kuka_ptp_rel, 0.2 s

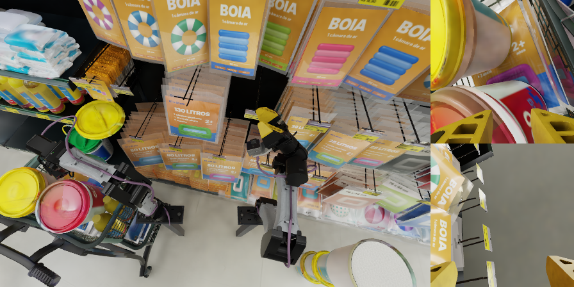R joints -12 49 45 81 -51 -79, 161 -132 1386, 30 74 61, -93 8 37, 65. L joints 66 85 79 -51 -9 20, 127 583 1067, 8 55 -83, 77 -56 -30, 29. Camera -172 2 1838, 49 -2 -87, 1 -100 2

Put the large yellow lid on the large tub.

R: GRIP(65.7)
L: PTP_REL {A1 -7.52, A2 1.12, A3 -9.66, A4 16.69, A5 -4.16, A6 8.81}
L: GRIP(38.4)
